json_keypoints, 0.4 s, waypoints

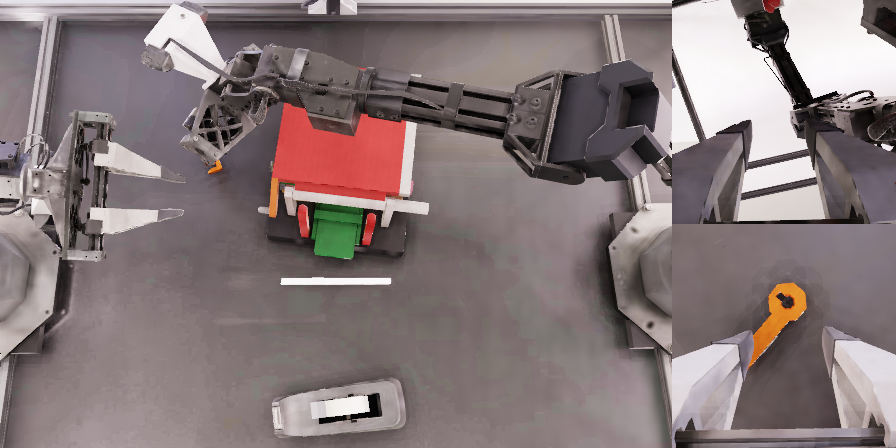R 207 158 82, 20 48 -85, 89 -46 -5, 38. L 57 176 199, 0 -97 -24, 97 -7 25, 28. Camera -161 14 798, 30 -2 -96, -1 -100 1
{"right": {"points": [183.9, 100.2, 184.8, 181.4, 171.4, 84.0, 233.2, 144.9, 80.8]}, "left": {"points": [57.0, 292.1, 228.0, 80.0, 174.1, 205.0, 33.4, 177.3, 192.9]}}

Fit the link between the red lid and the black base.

{"right": {"points": [185.7, 110.4, 184.3, 184.1, 183.5, 84.8, 237.3, 159.3, 83.3]}, "left": {"points": [57.0, 292.1, 228.1, 80.5, 174.1, 205.3, 33.1, 177.3, 192.9]}}
